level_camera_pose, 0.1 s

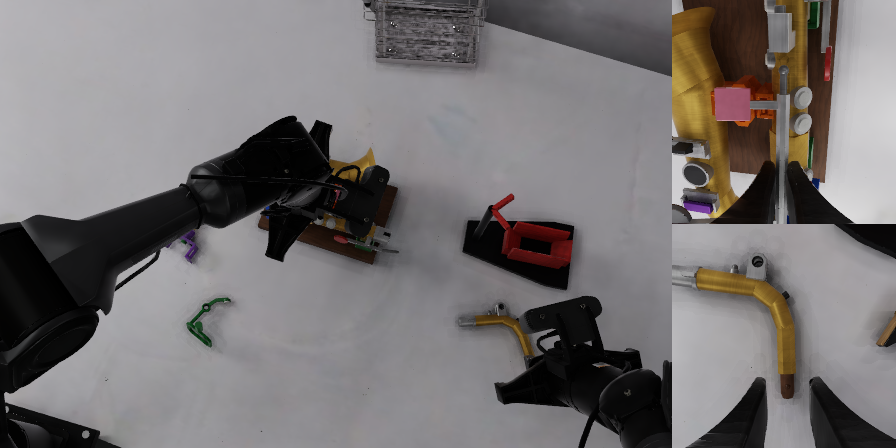R 248 857 138, -12 93 36, 97 4 24, 21. L -40 805 326, 1 98 21, -35 20 -92, 6. Camera 899, 0 94 34, 100 0 0
R562714285488593536597504524021 L490701331501598521465520408006

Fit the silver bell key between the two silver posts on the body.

R562714285487593536597504524021 L491701331502598521465521409000
